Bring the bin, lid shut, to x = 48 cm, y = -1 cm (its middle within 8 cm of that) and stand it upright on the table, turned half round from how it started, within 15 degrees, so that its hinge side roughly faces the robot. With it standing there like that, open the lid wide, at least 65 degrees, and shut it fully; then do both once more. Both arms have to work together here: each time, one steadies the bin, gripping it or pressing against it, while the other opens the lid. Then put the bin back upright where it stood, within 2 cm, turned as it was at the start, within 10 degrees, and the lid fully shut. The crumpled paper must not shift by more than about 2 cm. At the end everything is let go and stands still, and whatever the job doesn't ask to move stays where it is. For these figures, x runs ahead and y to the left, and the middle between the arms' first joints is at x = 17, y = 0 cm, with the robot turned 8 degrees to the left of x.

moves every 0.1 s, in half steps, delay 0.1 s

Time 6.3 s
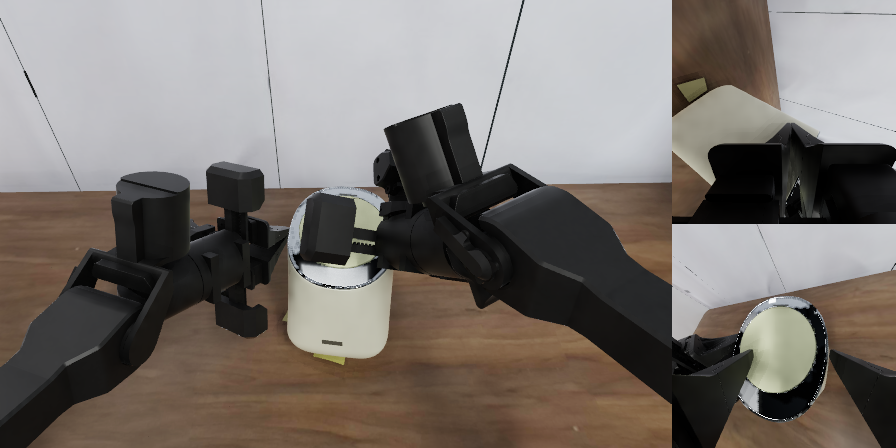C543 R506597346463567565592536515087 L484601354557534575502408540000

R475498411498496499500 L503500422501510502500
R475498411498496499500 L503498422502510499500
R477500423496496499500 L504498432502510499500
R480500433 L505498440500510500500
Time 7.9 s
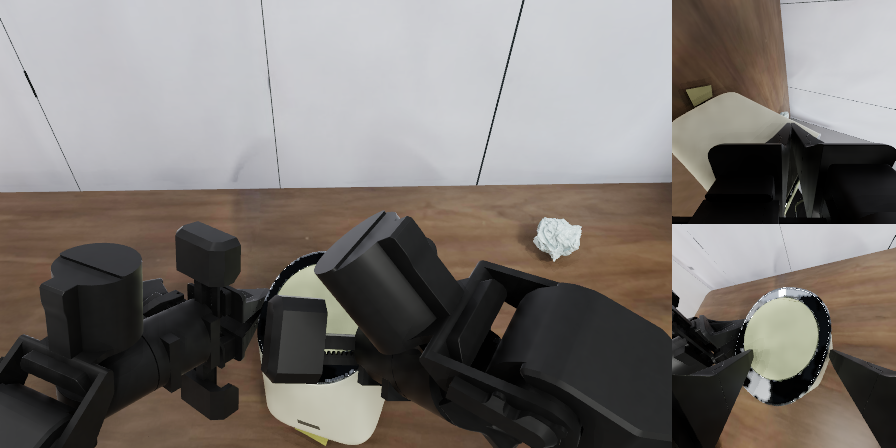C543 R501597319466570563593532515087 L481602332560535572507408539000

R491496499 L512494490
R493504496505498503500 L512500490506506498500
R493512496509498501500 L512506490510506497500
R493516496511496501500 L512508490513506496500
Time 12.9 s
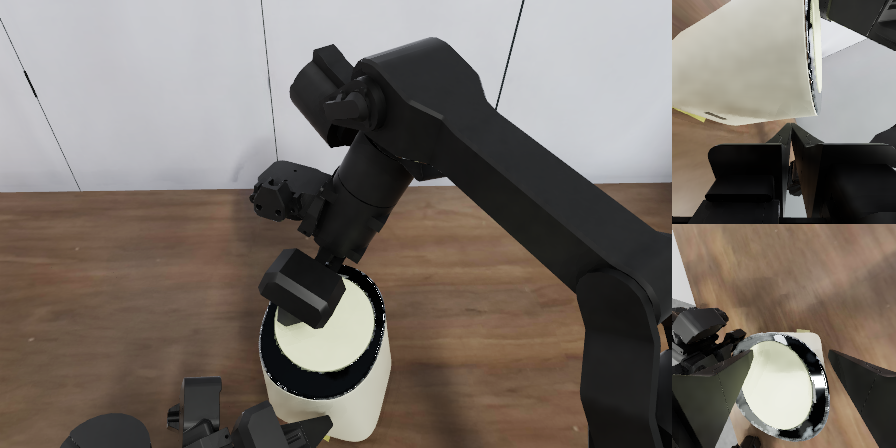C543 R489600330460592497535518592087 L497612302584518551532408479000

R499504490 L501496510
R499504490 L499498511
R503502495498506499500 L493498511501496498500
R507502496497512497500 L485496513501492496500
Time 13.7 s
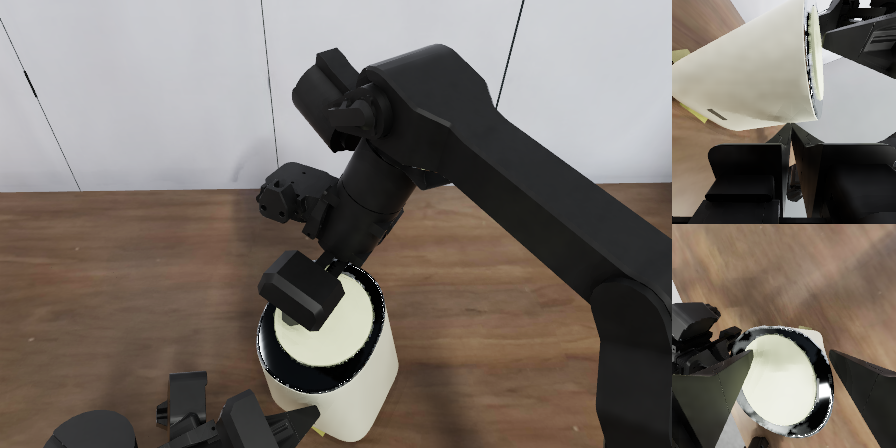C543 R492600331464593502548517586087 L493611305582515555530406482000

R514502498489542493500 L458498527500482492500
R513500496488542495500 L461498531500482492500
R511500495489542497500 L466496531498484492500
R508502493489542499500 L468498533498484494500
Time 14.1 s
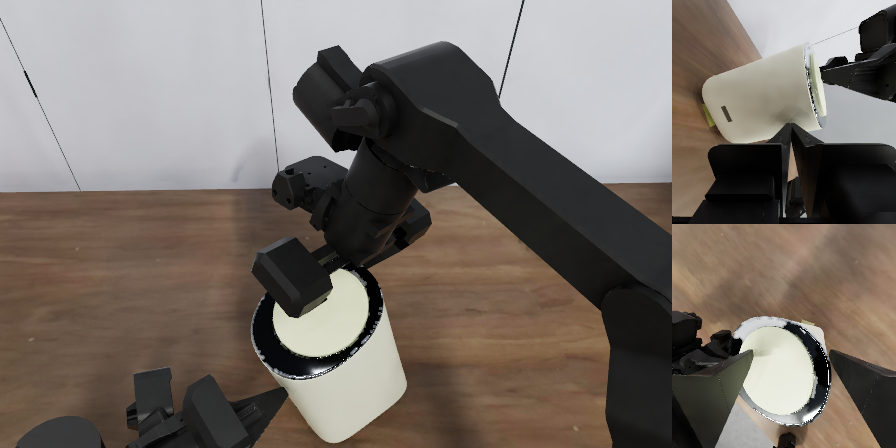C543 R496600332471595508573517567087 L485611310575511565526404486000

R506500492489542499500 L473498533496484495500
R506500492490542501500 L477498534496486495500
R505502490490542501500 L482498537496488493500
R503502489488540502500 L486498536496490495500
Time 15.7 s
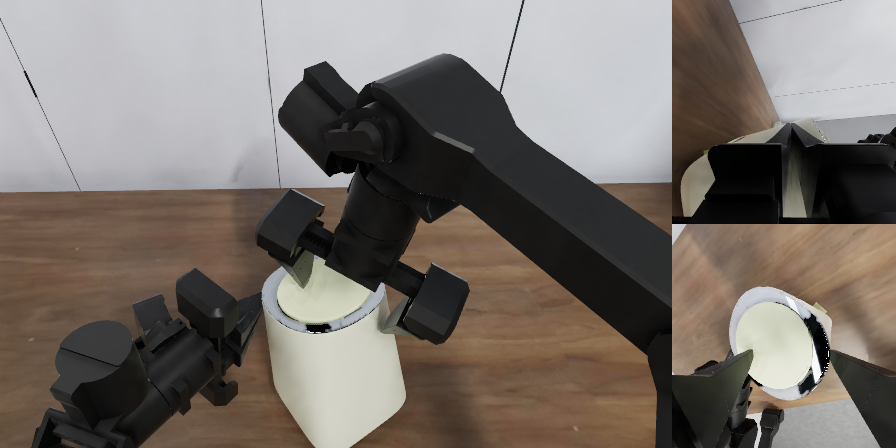C543 R500600326481597514583524449087 L479611340560506580511401499000

R493502498487540512500 L523496520498506494500
R492500500487540512500 L522496518498506492500
R492502500487534512500 L521498514498504494500
R494502500489530512500 L520498511498504494500
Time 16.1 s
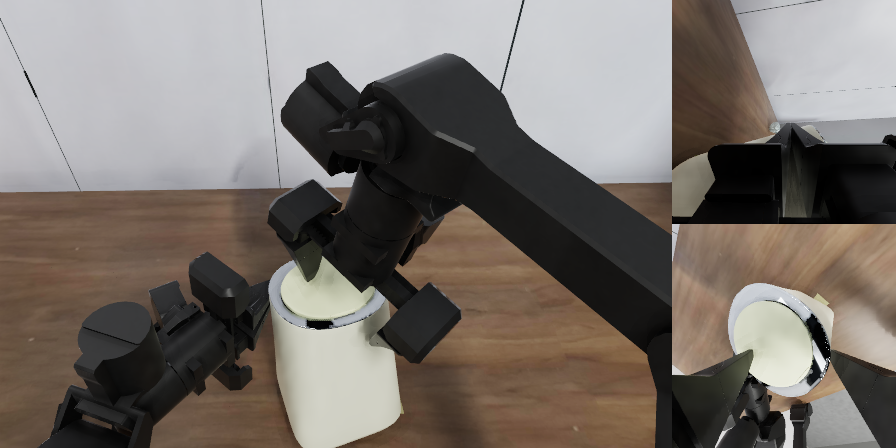C543 R500600325478597512564523427087 L482611344562505579507400501000

R494502500492522509500 L517496507499504496500
R494502500494514508500 L514496504499506496500
R496506499497508505500 L507498502
R499510496 L503498503
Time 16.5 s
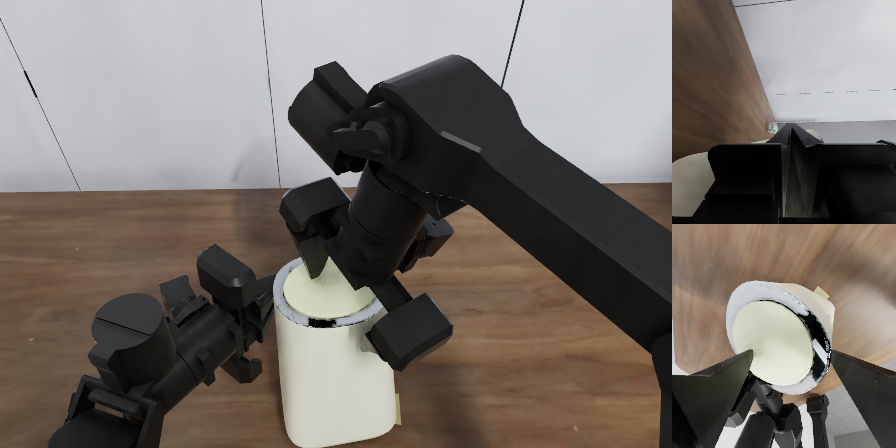C543 R499600325474596511554523419087 L484611346563505578505400502000

R498510494 L501498504
R501508498 L501500504
R500500500500500500500 L500500500
R500500500500500500500 L500500500
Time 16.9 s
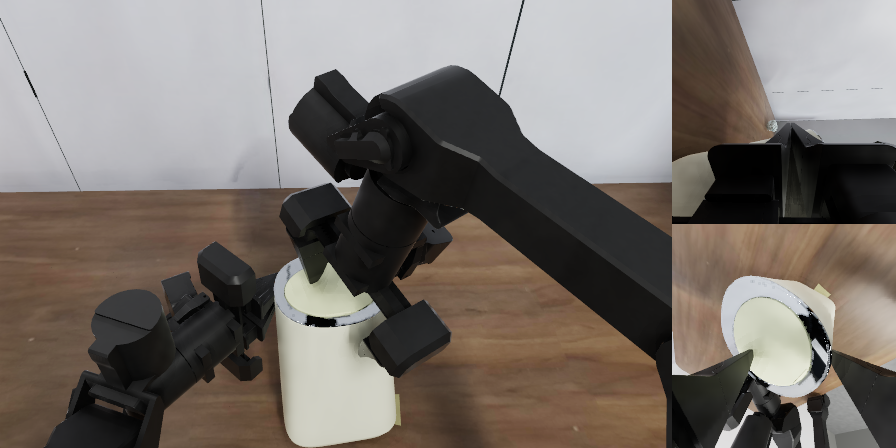C543 R499601324474596510554523419087 L484611346564504576505400502000

hold
hold
hold
hold
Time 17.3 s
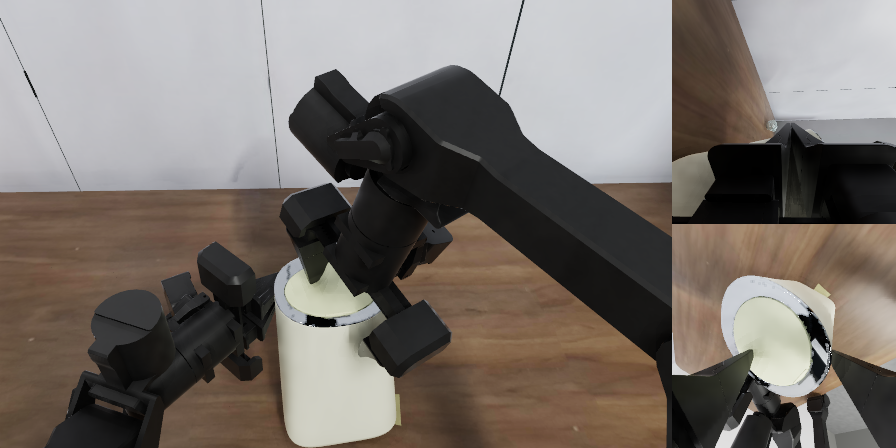C543 R499601324474596510554523419087 L484611346564504576505400502000

R501492498502500501500 L497498505501498502500
R503484497506500505500 L492500509501496502500
R504474486504498507500 L482502516501492502500
R506468477504498507500 L473508523499490502500
R524468476512500511490 L485480526510494520500
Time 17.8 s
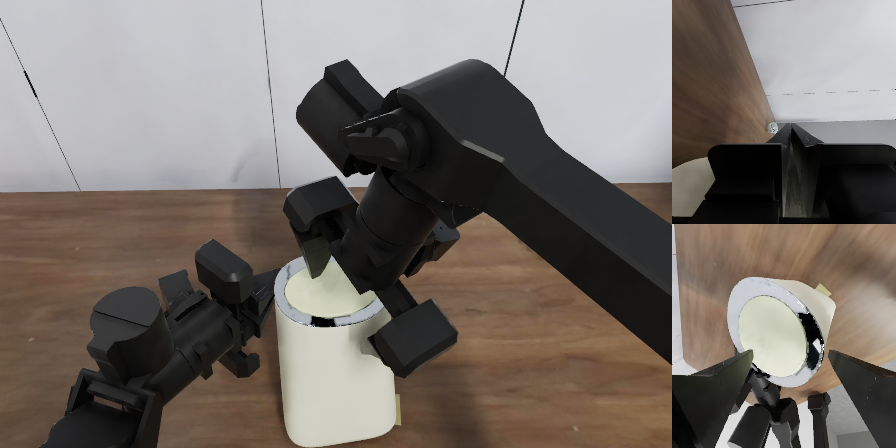C543 R500597322471595513553528420087 L481611349562505579506400502000

R542472479520502517490 L495454525519498536500
R550482487524504518489 L507440517527502548500
R549488489528504517490 L511440509526506551500
R547494490529504514483 L511446503525508553500
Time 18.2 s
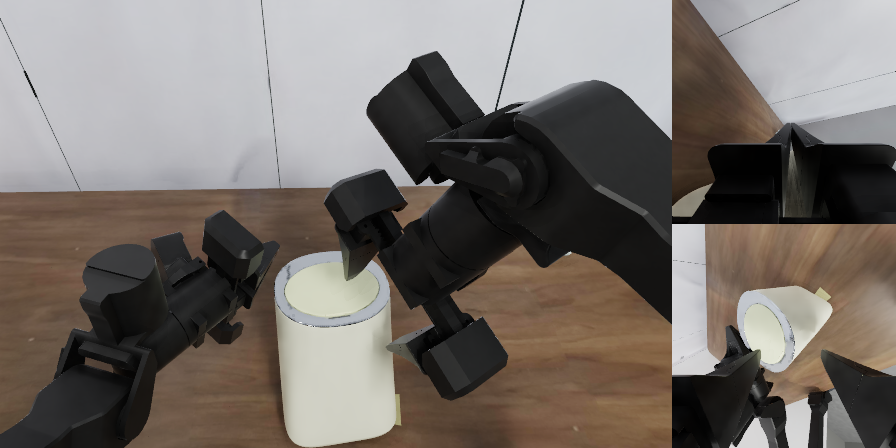C543 R509592319461587529547546425060 L482601353561511579534407486000

R546496488532502515491 L510454499523510556500
R541502490533502513481 L510468493521512556500
R537506491533502513493 L510472491519514557500
R528508496535500510488 L510482484517518557500
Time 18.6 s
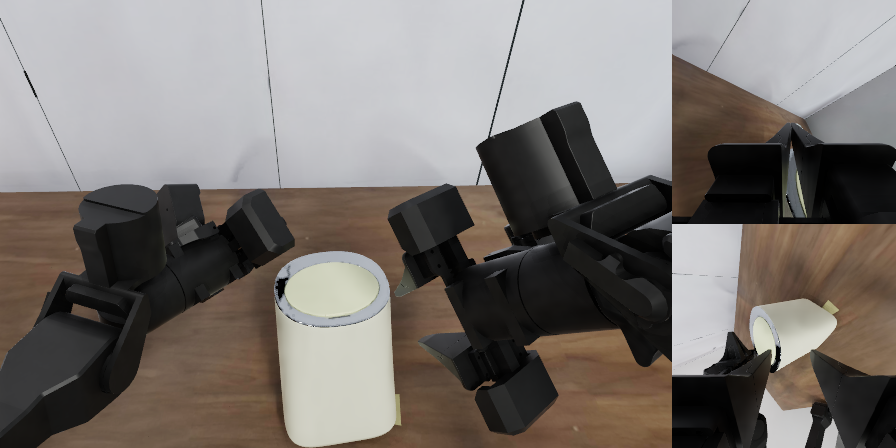C543 R517592317453574548540566437033 L484593352562523575564430468000

R523510499536498510500 L509486481517520557500
R511512503536494510500 L509496476515522556500
R507512508536494508505 L509502476512524555500
R489510518538488507500 L511516476508528554500
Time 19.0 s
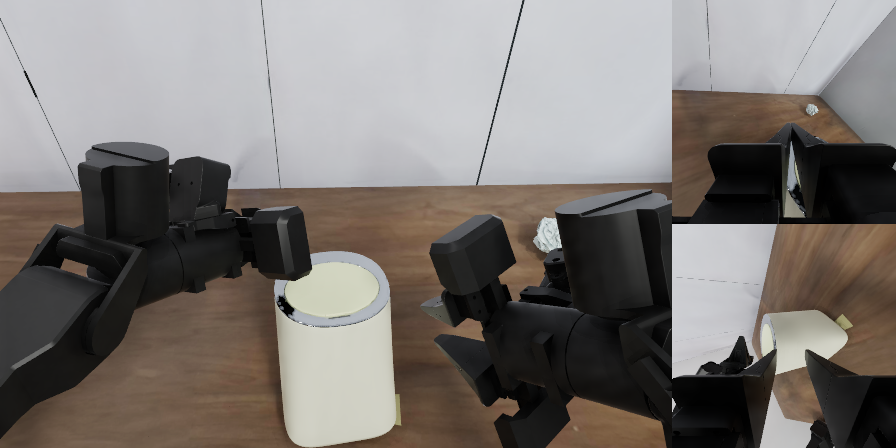C543 R520594318447557563536582457032 L486591347563540567578462450000

R473508523538482507500 L511526476506532553500
R468506520529482506500 L511526480502528541500
R472504517522484504500 L508524485501522531500
R484502509511490503500 L505512494500510515500
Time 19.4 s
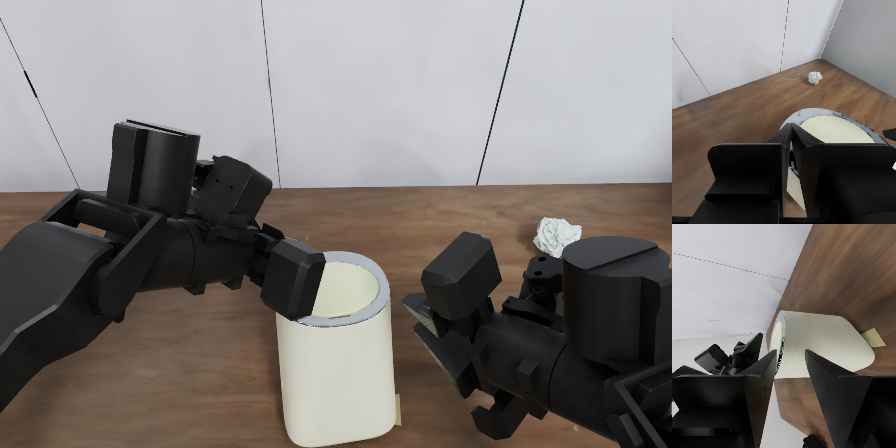C543 R515596322437540567536591479032 L488596343561557555574486434000

R494502502
hold
hold
hold
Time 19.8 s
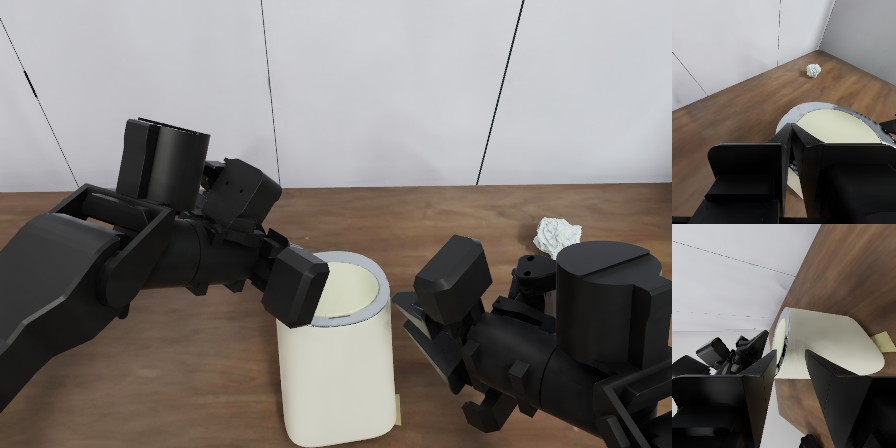C543 R514596323435538566536592482032 L489597342560558554573488433000

hold
R491500505498498501500 L500502500
R480500508497496503500 L498504501
R481510508 L500508500
R489516505 L499508498
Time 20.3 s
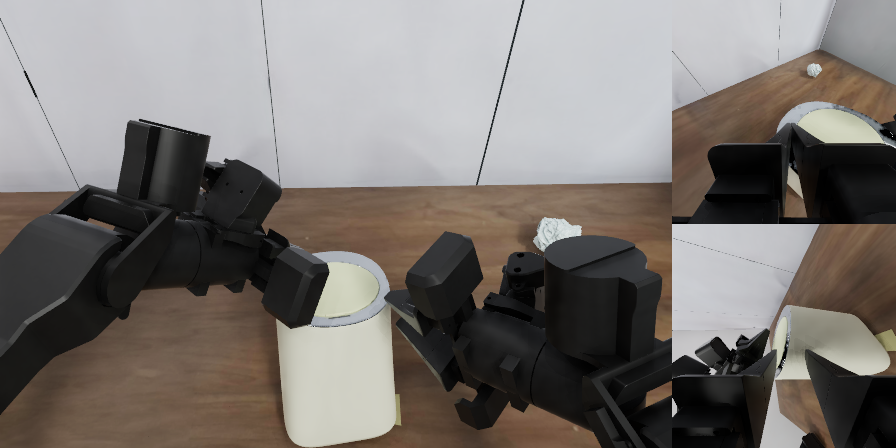C543 R512596323434538564535592481032 L488597343560558555573488433000

R497518503 L498510499
R498516501 L496512501
R500514500 L498512501
R500516500 L499510496
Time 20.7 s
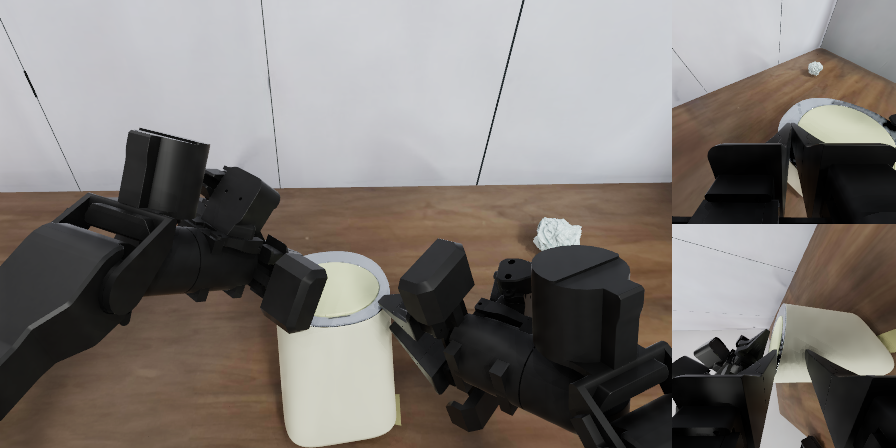C543 R511599324434537565534592483032 L488600343560559555573487433000

R500514500 L504506493
R500512500 L510502491
R500508500 L511500488
R500508500 L515500487
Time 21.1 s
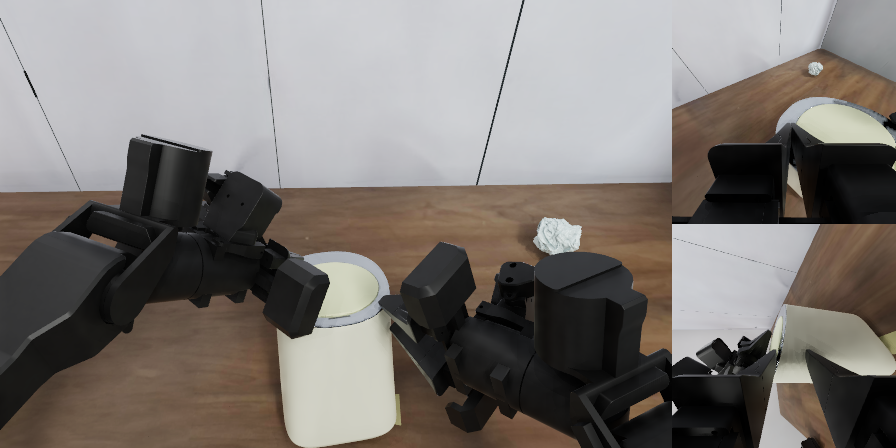C543 R511599324433536565534593484033 L489599342559558556574489433000

R500506500 L510500491
R499506498 L508502493
L506502494
L505502494
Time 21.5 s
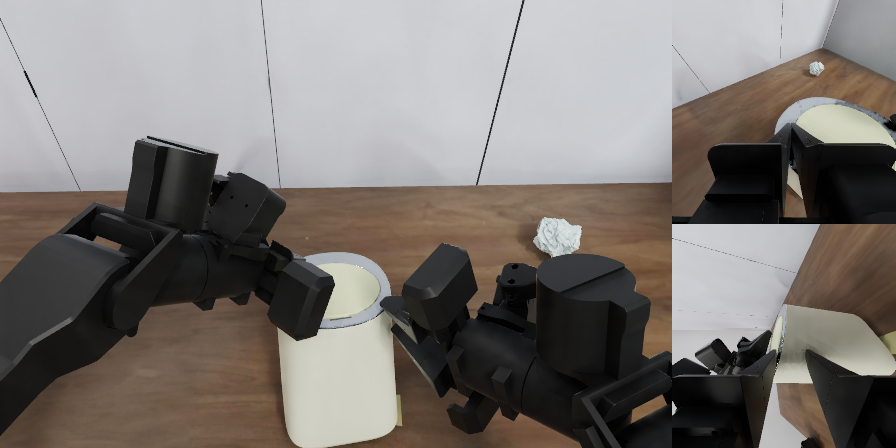C543 R511599324434536566534593484033 L489599341558558557575489434000

L506502492
L506502494
L505502494
L506502494
L505504494
L505492494
L504480493
L497484503
L487496512
R500504500 L492512509
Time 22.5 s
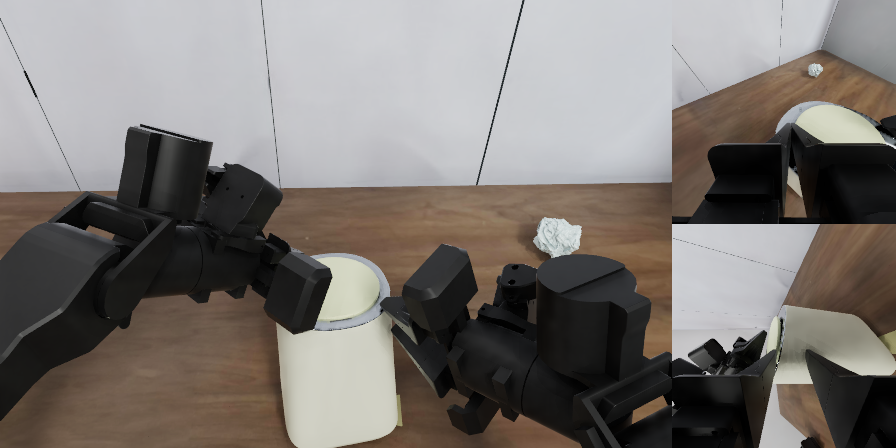C543 R511599323434536566534593484033 L489597342560558555573487433000

L497516503
L508508493
L512498486
L511484488
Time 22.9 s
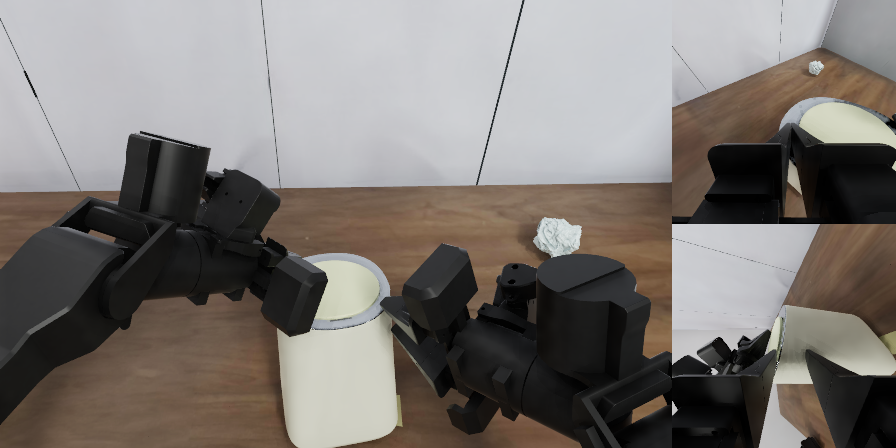C543 R511599324434536566534593484033 L488599342558559556575489434001

L510476491
L509456487
L507446483
L507436475
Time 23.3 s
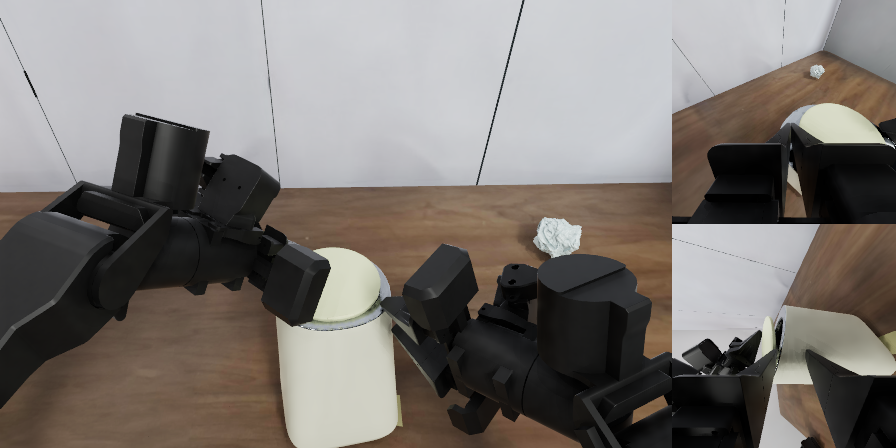C543 R511599323434536566534593484033 L488591341558558557575490435001

L506436471
L503440468
L503448463
L499452463
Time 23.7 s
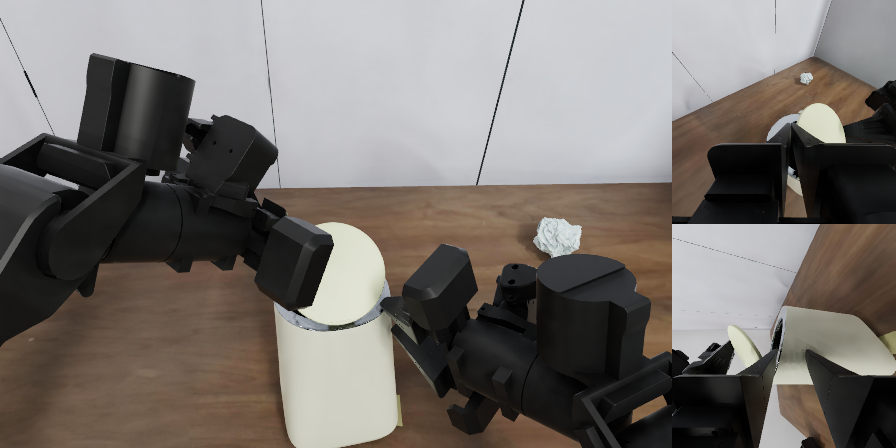C543 R511599323433536565534593484033 L490580335560558555573488433001

L497456461
L498466459
L501472454
L525506459
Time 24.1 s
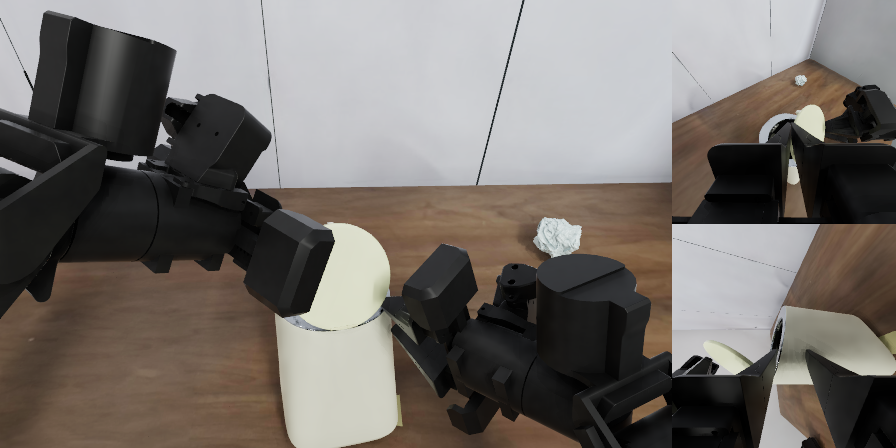C543 R511599323433536565534593484033 L490572327560558555573488432001

L545540463498500499499
L534536481
L509514495
L498496501
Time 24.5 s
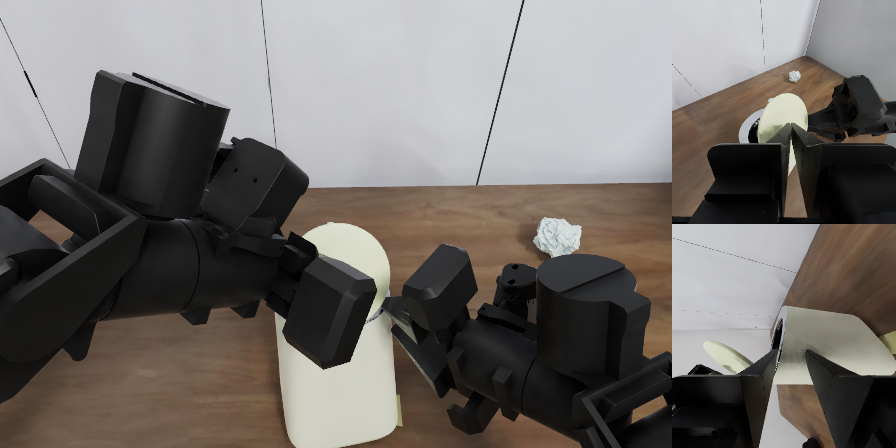C543 R511599323433536565534593484033 L496577321560559554573487433001

hold
hold
hold
hold
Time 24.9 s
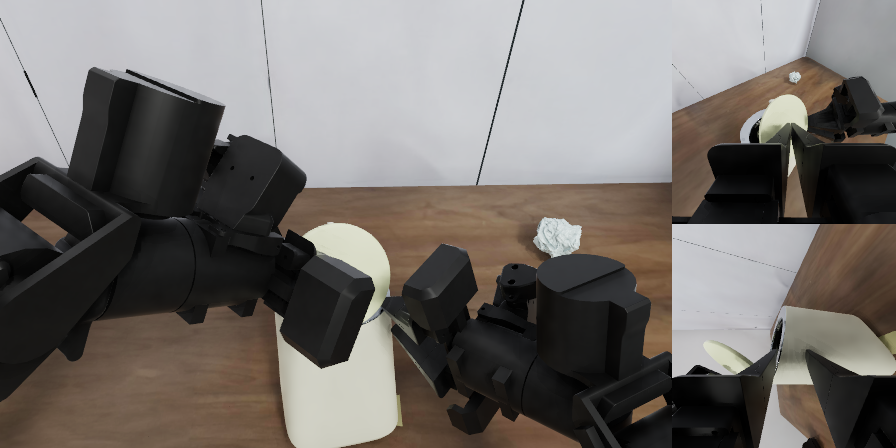C543 R511599323433536565534593484033 L496576321560558554573487433001

L499514517
L500528535
L498540549
L493542552
L493550546
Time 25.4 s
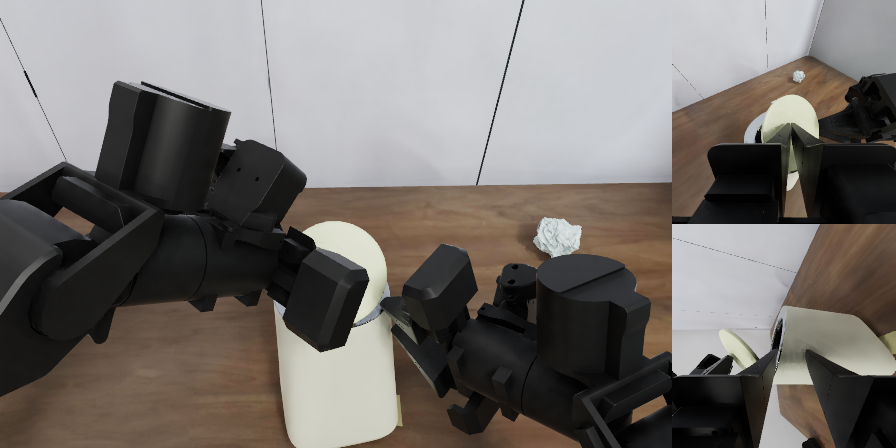C543 R511599323433536565534593484033 L495582328560559554573487433001

L495556537502500501499
L497552524
L496548516
L498536507
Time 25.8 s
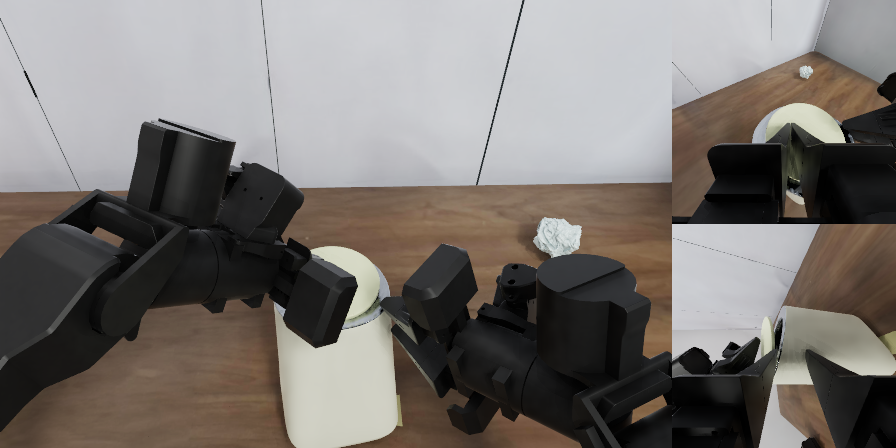C543 R511599323433536565534593484033 L494593335560558555573488433001

L499524504
L500514500
L502510499
L502508499
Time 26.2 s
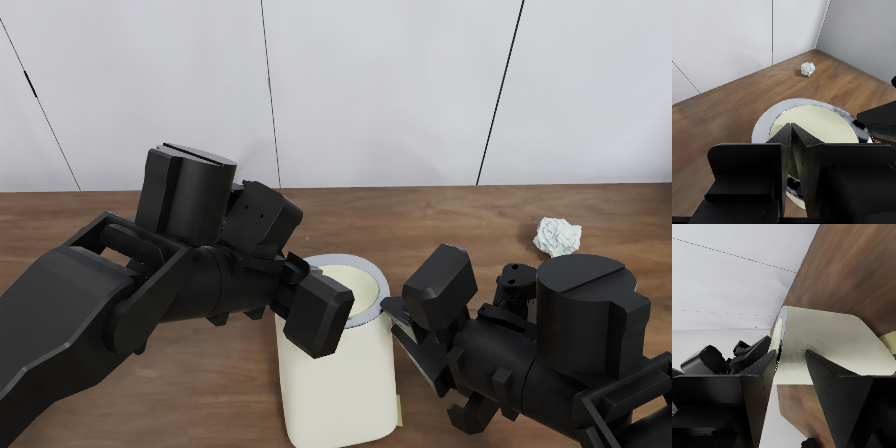C543 R511599323433536565534593484033 L494597336560558555573488433001

L500506500
L492498509
L483492520
L471504528
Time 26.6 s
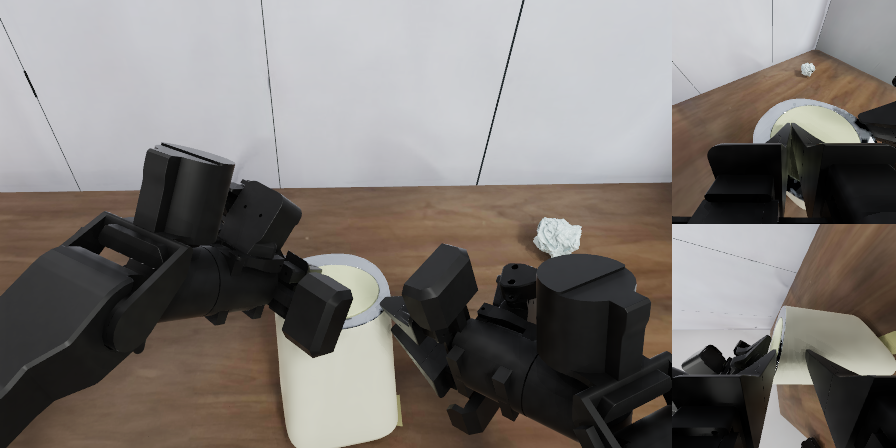C543 R511599324433536565534593484033 L493597337560558555573488433001

L466514531
L479518519
L493514504
L506504494
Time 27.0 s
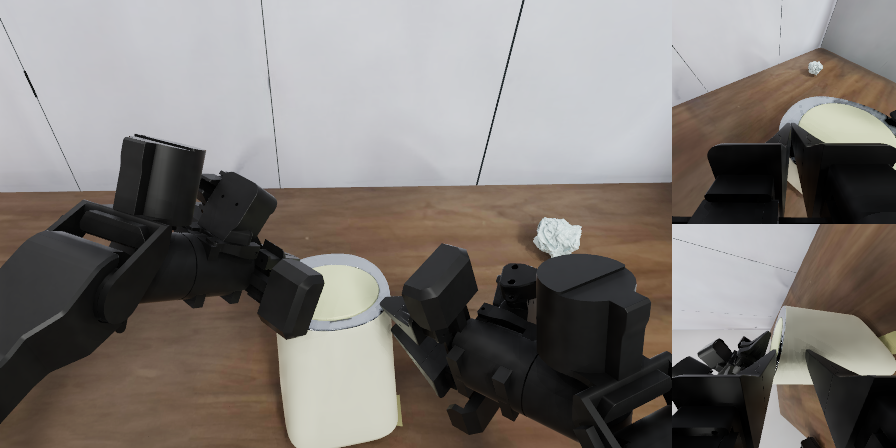C543 R511599323433536565534593484033 L487600342560558555573488433001

L510502491
L511500488
L511500488
L510500491
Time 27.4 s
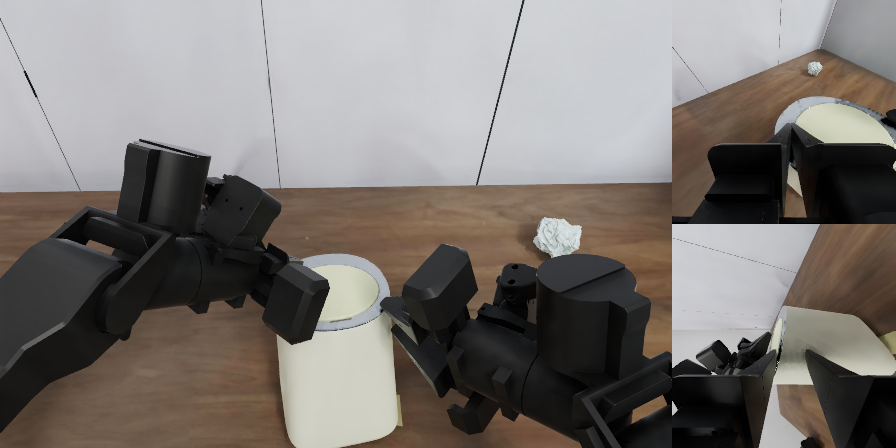C543 R511599323433536565534593484033 L488599341559558556574489434000

L506502494
L506502494
L506502494
L506502494
L506500494
L506500494
L506500494
L506502494
L507492496
L505484496
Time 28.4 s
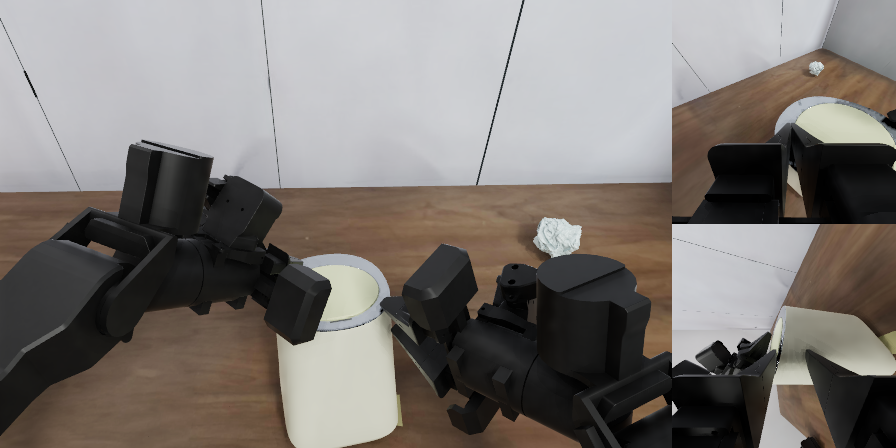C543 R511599323433536565534593484033 L488599341558558557575489434000

L497486503
L488496510
L492510509
L497514503
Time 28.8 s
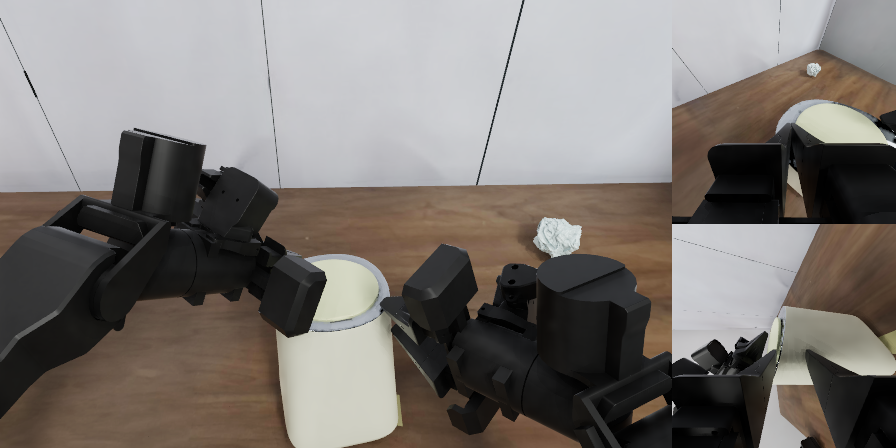C543 R511599323433536565534593484033 L487598341560558555573487433000

L508510493
L514500485
L513484488
L510476491
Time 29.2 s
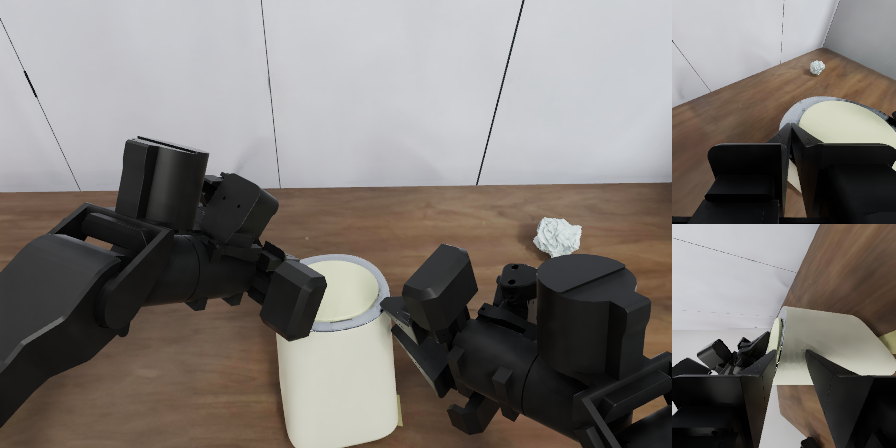C543 R511599323433536565534593484033 L487599341558559557575489435001

L509456489
L508444485
L508436477
L508434470
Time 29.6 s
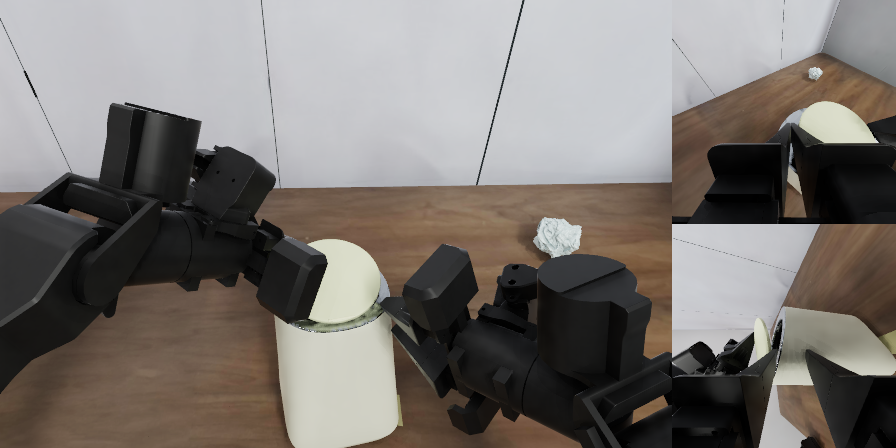C543 R511599323433536565534593484033 L487590340558558557575489435001

L508440466
L507446462
L503454461
L500456460
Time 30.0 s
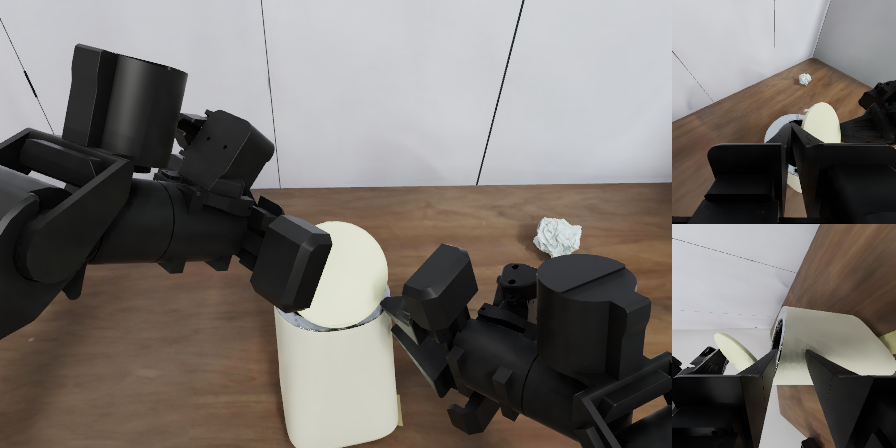C543 R511599324434536566534593484033 L490577332560558554573488432001

L500464458
L505470455
L527506458
L547538461498500499499
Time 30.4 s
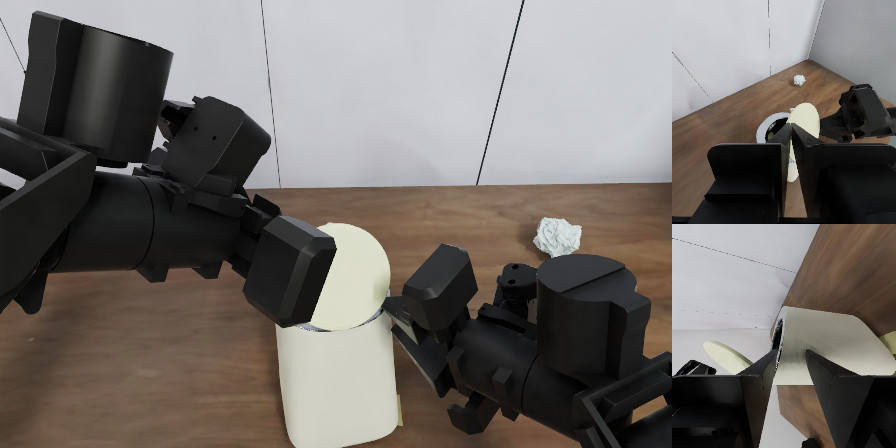C543 R511599324433536566534593484033 L491572323560558555573488432001

L533534479
L509512495
hold
hold
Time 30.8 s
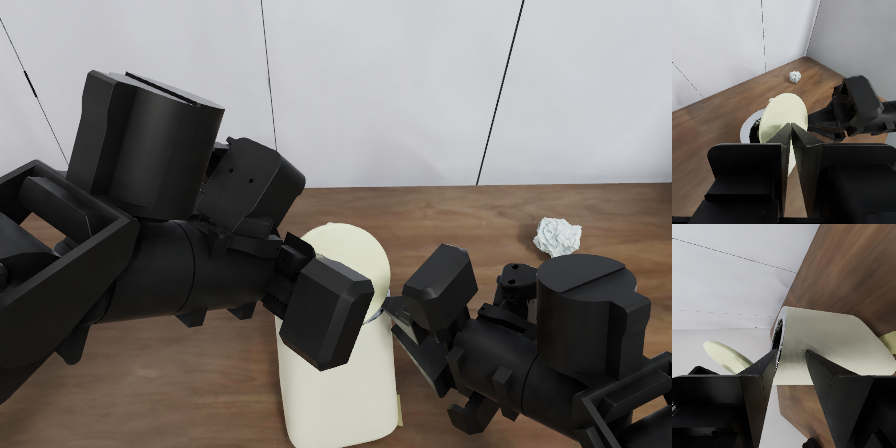C543 R511599324433536566534593484033 L495577321560559554573487433001

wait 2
L501512518
L503528537
L499540551
L493544552
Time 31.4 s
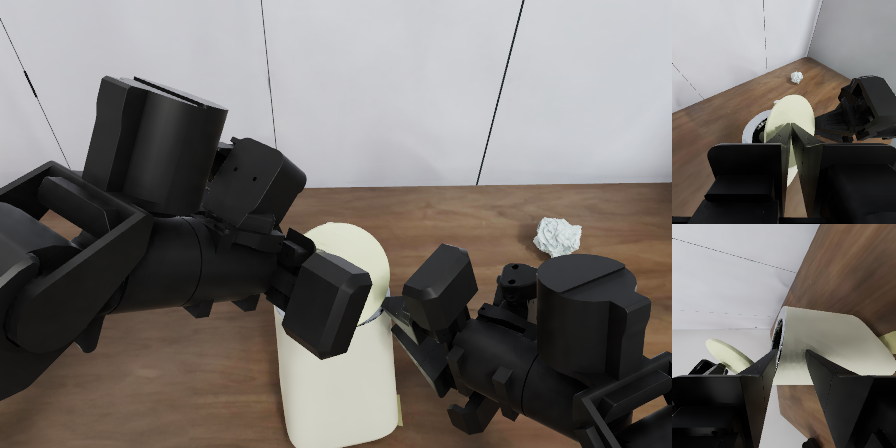C543 R511599324433536566534593484033 L496580325560558554573487433001

L493550544502500501499
L493556538
L497554524
L496548516
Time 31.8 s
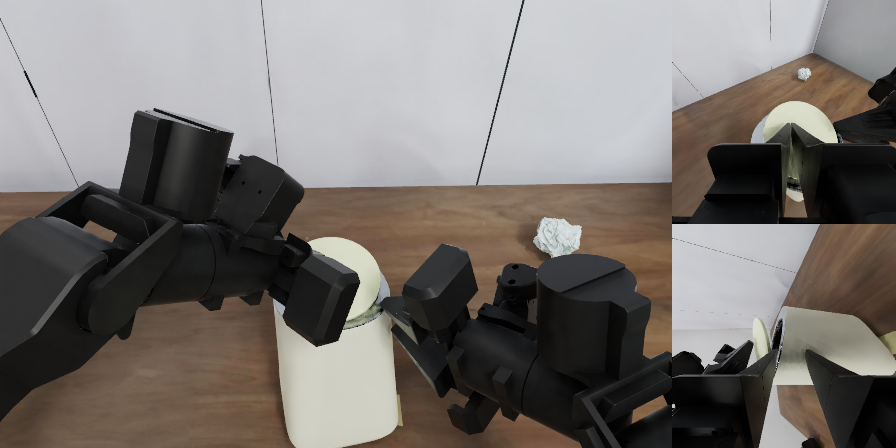C543 R511599324433536566534593484033 L494590334560558555573488433001

L500538506
L501528504
L500516500
L500512500
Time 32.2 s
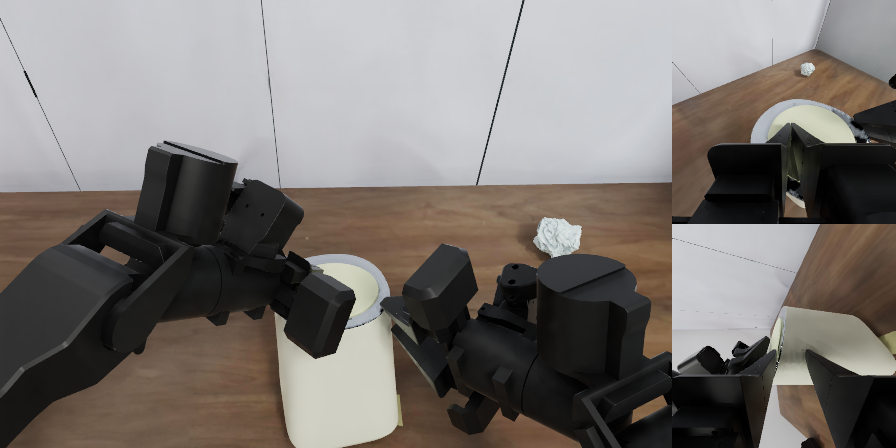C543 R511599324433536566534593484033 L494597335560558555573488433001

L500506500
L500506500
L492500509
L482492518
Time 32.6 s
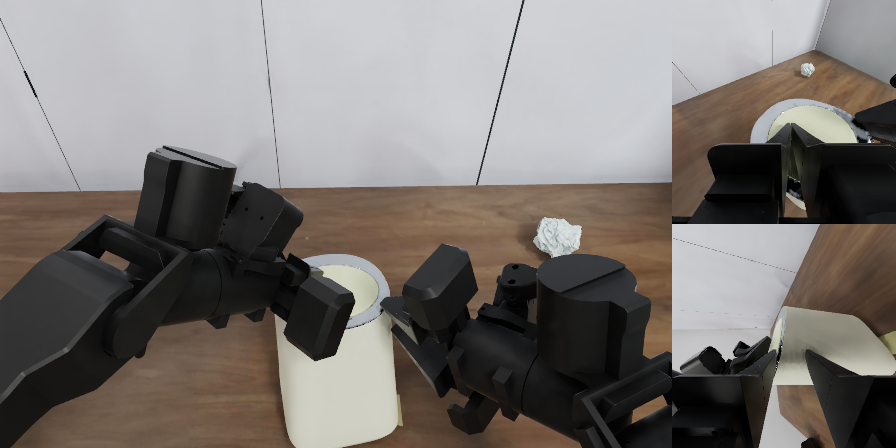C543 R511599324433536566534593484033 L494597336560558555573488433001

L488492514
L495496506
hold
hold
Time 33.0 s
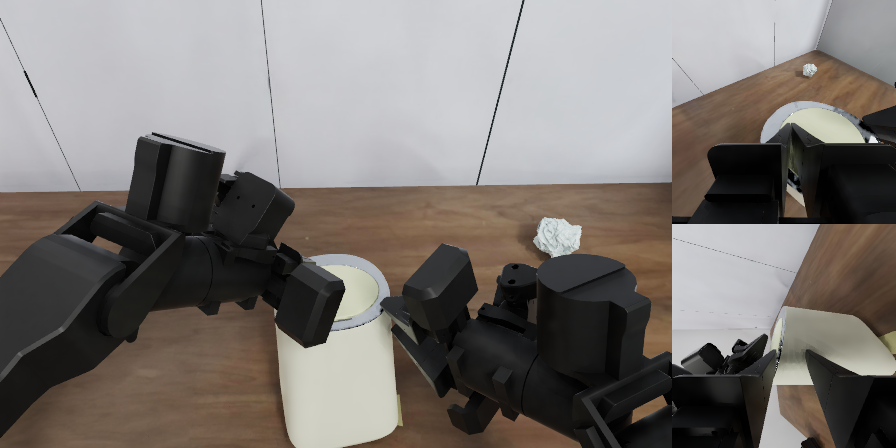C543 R511599324433536566534593484033 L492596338560558555573488433001

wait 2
R500494500 L503506518501498496500
R500486500502500501500 L505512536501496491499
R505474496507502502500 L508506539504496484499
R511470495509502501500 L509496535504494480499
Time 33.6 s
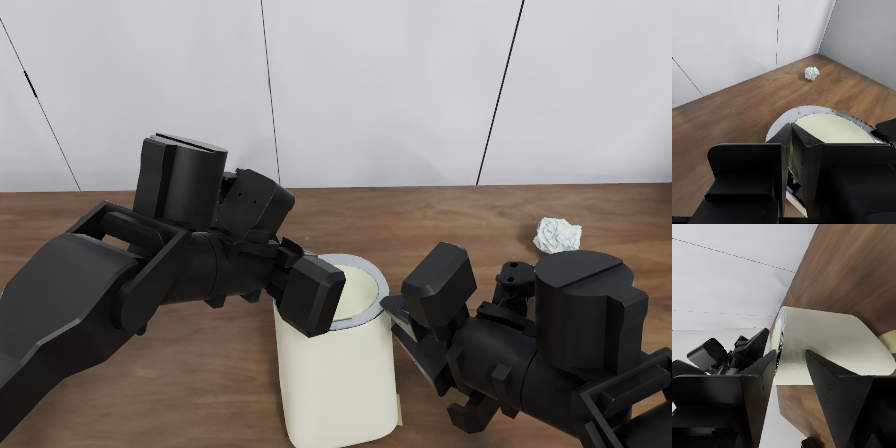C543 R511599324434537565534592482033 L492598342561555557574486434001

R516460491499506496509 L496478528503486470499
R519452488488510489509 L480468525503478461500
R507452488476506482521 L465470521497472455499
R493466492466500477515 L460480520491472450500
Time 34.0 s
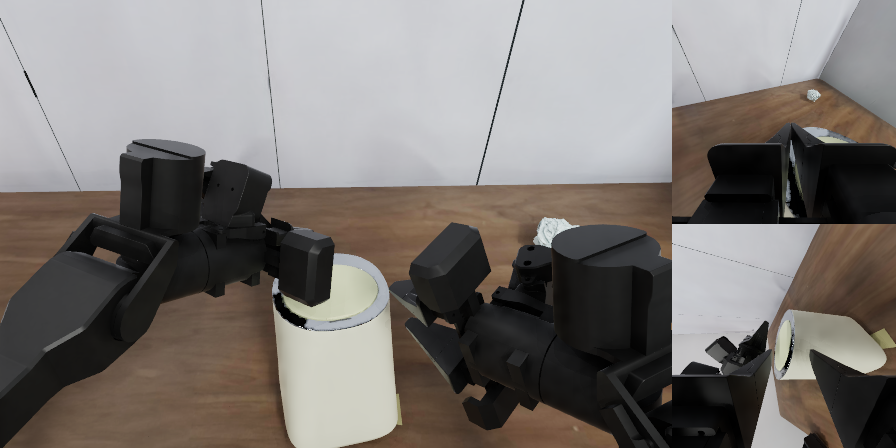C543 R514591322440547565540588474050 L489593349564537567577467445001

R485474492468496476519 L460498519486472448500
R485482492470496476510 L460510519484474448499
R486488494472496477517 L462524518480476450499
R485492492474494477510 L463530517480476448499
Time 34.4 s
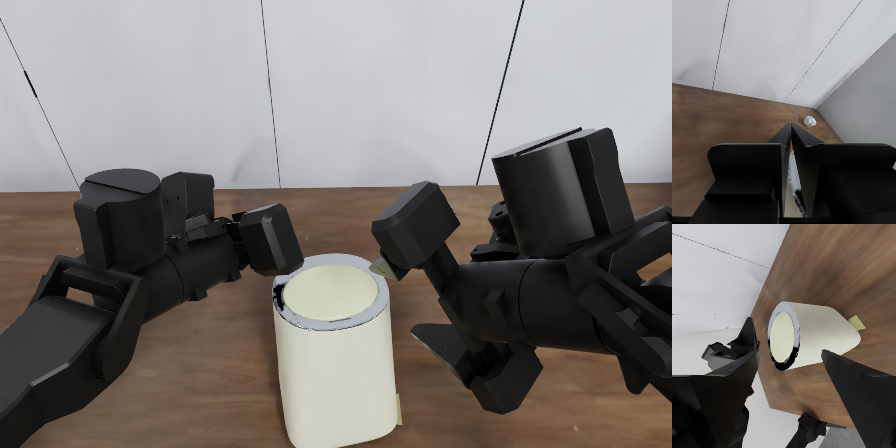C543 R511588320448570549556571457073 L481595353560523576568436465001

R483498493476492476513 L468540512477480446499
R483500493476492476506 L473546506477482446499
R482506495475492474500 L486558496475488447499
R480510498475492474500 L498564486474494447499
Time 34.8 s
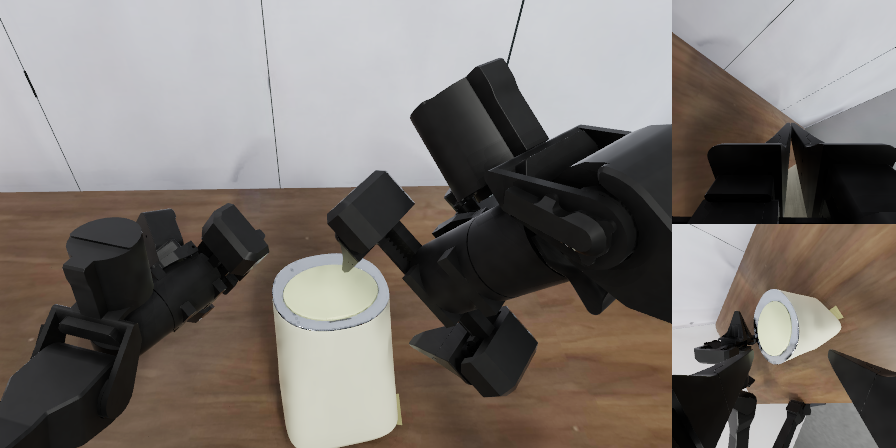C543 R508589318460586532569551449086 L476604354556514582543411486001

R476524509475494474500 L518552469477504453499
R472538519474498477500 L535530456485512457499
R479534519481500485500 L533510465494512473499
R488520516491500492500 L519498480498508488499
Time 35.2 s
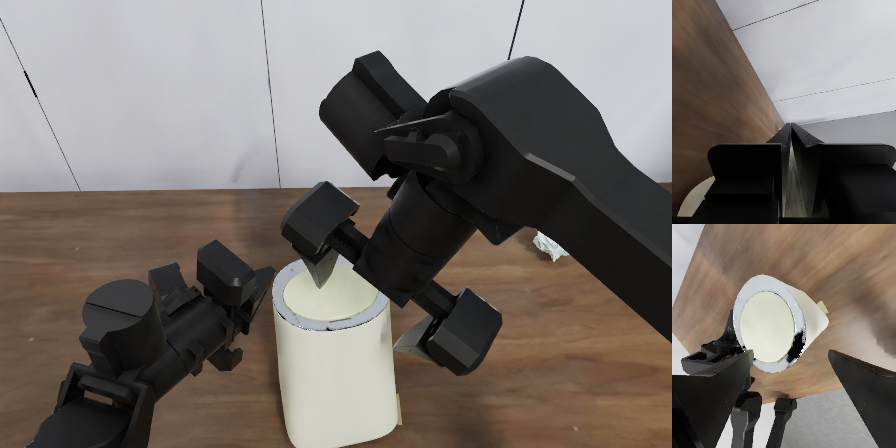C543 R503596321474596515578529444086 L481612347562507578515401496001

R495506510 L508498491
R497498503 L505500496
R498496501
R501496502
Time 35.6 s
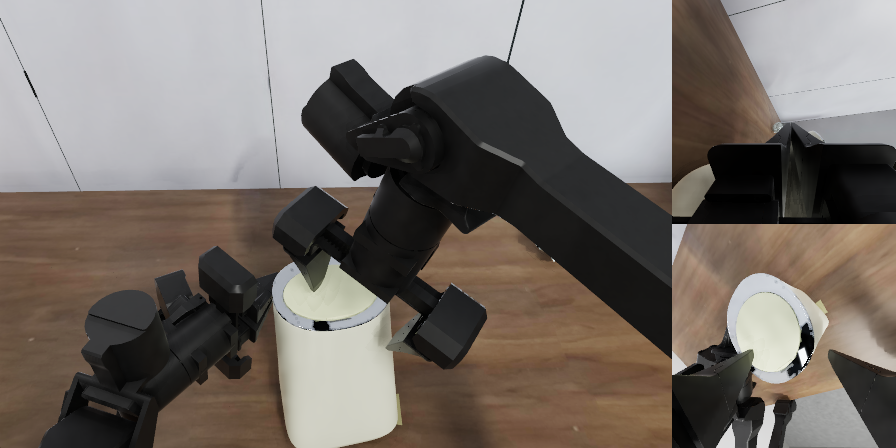C543 R502597321476596514578528444086 L482611346563506577515401496001

R501496502
hold
hold
hold
